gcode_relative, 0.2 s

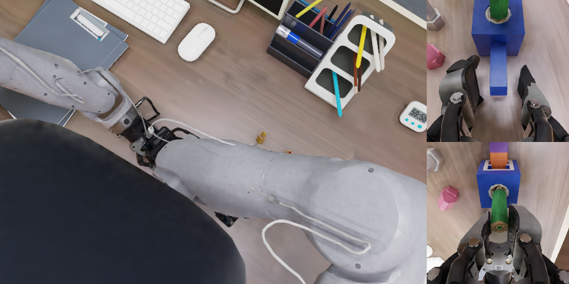R 222 30 103, 0 0 -100, -99 15 0, 19. L 233 96 32, -15 -87 -47, -99 17 0, 41. Camera 194 -44 967, 15 9 -98, 54 -84 0

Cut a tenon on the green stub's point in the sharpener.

T1 G91 G1 X0.1 Y0.2 Z-2.5 A-0.1 B-0.2 C0.0 S0.0
T2 G91 G1 X-0.4 Y-3.1 Z-4.4 A0.0 B0.0 C0.0 S42.5
